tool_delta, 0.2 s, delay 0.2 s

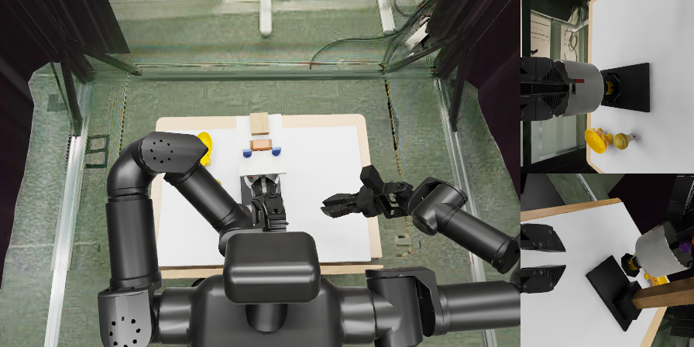R 214 1180 311, -74 67 5, 37 34 86, 20. L 16 1062 348, -6 70 71, -100 -1 -7, 12. Camera 1334, 1 94 34, 100 -1 0

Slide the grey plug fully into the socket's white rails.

R500500500500500500501 L492500509500500499488
